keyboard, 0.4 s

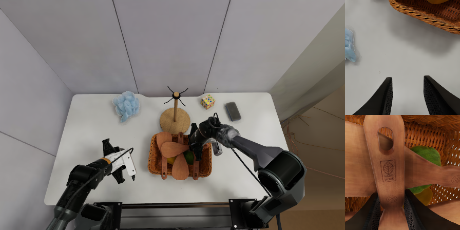R 95 802 249, -20 98 -2, 8 -1 -100, 25. L -189 711 184, 19 85 49, 37 40 -84, 35. Camera 915, 1 89 46, 100 -1 0

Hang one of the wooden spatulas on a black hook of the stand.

R> d1 r32 w3 i6 q5 j1 x25 L> x1
